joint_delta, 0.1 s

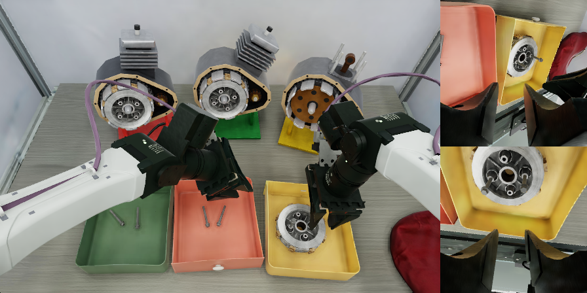R joints 16 94 77 -67 -5 14, 265 -203 125, 7 11 -99, 5 -99 -10, 32. L joints -39 102 79 -25 12 -58, 322 -36 153, 37 -58 -73, 11 -75 65, 31. Camera 4 0 709, 60 1 -80, 2 -100 0

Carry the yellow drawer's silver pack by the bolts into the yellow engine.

R482520513491510627501 L459497473568460616501
